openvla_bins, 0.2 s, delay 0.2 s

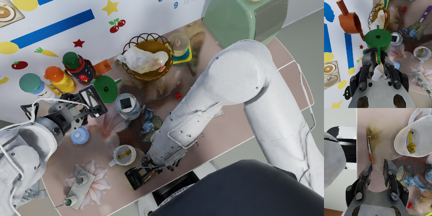R -52 235 794, -30 50 81, -58 -77 26, 31. L -207 -23 551, 27 -49 83, 42 84 36, 8. Camera 914, 0 -26 -97

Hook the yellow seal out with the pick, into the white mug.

132 132 132 132 126 124 67 128 128 128 128 128 128 0
